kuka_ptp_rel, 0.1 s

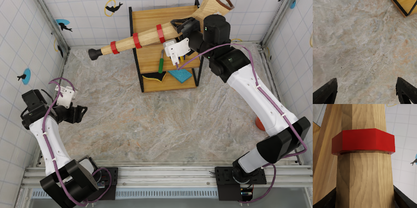R joints 31 88 96 -20 -7 -98, 402 -40 436, 78 60 -20, 8 22 97, 54. L joints 34 59 50 -55 35 46, 244 357 188, 64 -26 -72, -35 -94 3, 69. Camera -179 5 951, 49 3 -87, 0 -100 -4

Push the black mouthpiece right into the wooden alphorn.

R: PTP_REL {A1 -0.20, A2 0.75, A3 0.57, A4 0.53, A5 -0.26, A6 -0.09}
R: GRIP(40.7)
L: PTP_REL {A1 0.17, A2 0.06, A3 0.01, A4 -0.12, A5 0.12, A6 0.22}
L: GRIP(69.7)
